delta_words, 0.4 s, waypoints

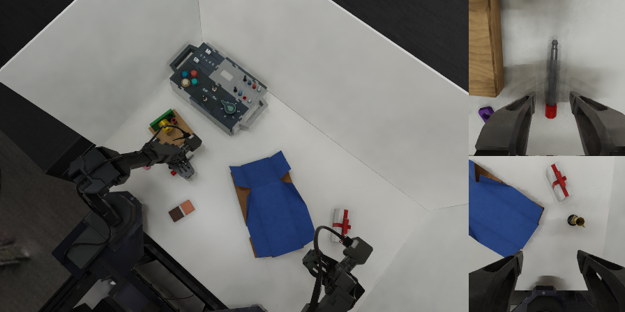R 253 923 -89, 17 97 20, 78 -1 -62, 67. L -197 1240 239, 0 100 0, 69 0 -72, 42. Camera 1269, 1 98 22, 100 -1 0

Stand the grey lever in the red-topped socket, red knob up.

R tipaway 0 L left 2 down 19 near 2 ccw 1 open 3
